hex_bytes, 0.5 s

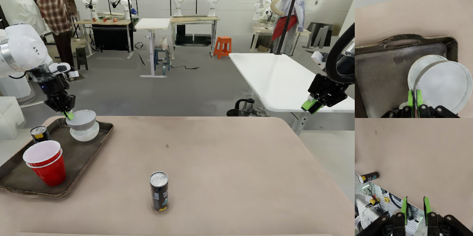R 414 317 543, -53 84 -9, 83 54 13, 30. L -436 452 691, 22 97 -5, 96 -23 -17, 4. Camera 569, 0 55 83, 100 -1 0

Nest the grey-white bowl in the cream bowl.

800800800800800800A4280A79E9637E980F806A5D
